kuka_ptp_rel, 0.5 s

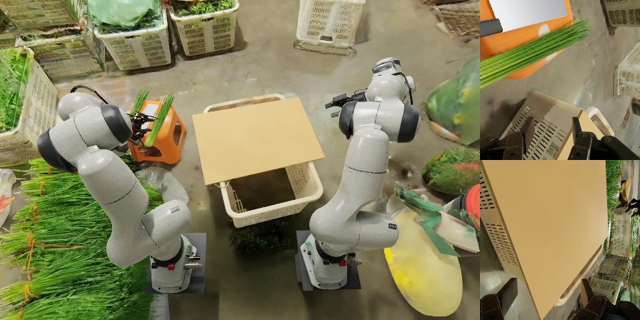R joints -7 47 -28 -88 67 88 128, 621 -407 128, 7 82 -57, 6 57 82, 76. L joints 34 28 -6 -122 -76 135 37, 587 461 83, 54 -52 -66, 59 -32 74, 48. Camera -197 45 1205, 46 -1 -89, -2 -100 0

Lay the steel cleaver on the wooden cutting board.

R: PTP_REL {A1 -0.01, A2 -0.14, A3 0.00, A4 0.00, A5 0.00, A6 0.00, A7 0.00}
R: GRIP(75.7)
L: PTP_REL {A1 -0.10, A2 1.79, A3 -0.18, A4 2.17, A5 -3.61, A6 4.99, A7 22.13}
